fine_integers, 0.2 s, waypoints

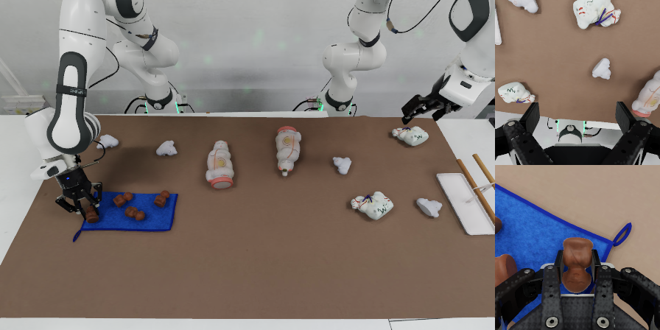R 611 -535 33, 50 25 -83, 45 -89 0, 35. L 484 449 337, -21 -2 -98, 14 -99 -1, 88. Camera 1036 -40 875, -59 2 -80, 1 100 2
61052,-53467,3327,-28095,-6659,-8577,3509,48359,44911,33653,31100,2136,-3315,8780

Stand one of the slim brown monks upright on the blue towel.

60906,-53369,5681,-28827,-7309,-6121,38,48358,44910,33653,31100,2135,-3315,8780
